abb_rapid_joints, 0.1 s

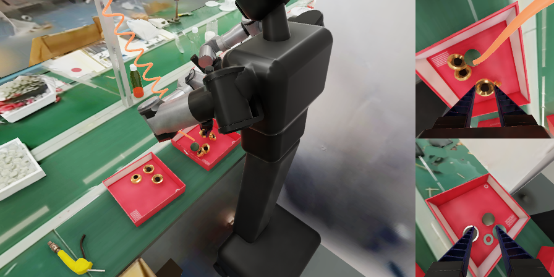R joints -80 -38 100 -61 -99 94 75, 278 -289 79, -55 -44 -71, -77 60 22, 51. L joints -56 30 -67 -107 55 90 -64, 253 24 60, -1 1 -100, 94 -34 -1, 44. Camera -317 657 942, 44 -51 -73, -74 -67 2
T_ROB_R: MoveAbsJ [-80.0,-37.8,99.5,-61.5,-98.7,94.1,75.0], vmax, fine, tool0;
T_ROB_R: g_MoveTo 51.4;
T_ROB_L: MoveAbsJ [-56.4,30.2,-67.3,-106.5,54.6,89.6,-64.3], vmax, fine, tool0;
T_ROB_L: g_MoveTo 44.1;

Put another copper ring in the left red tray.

T_ROB_R: g_MoveTo 51.1;
T_ROB_L: MoveAbsJ [-56.9,30.5,-66.8,-107.5,55.0,90.2,-64.6], vmax, fine, tool0;
T_ROB_L: g_MoveTo 33.7;
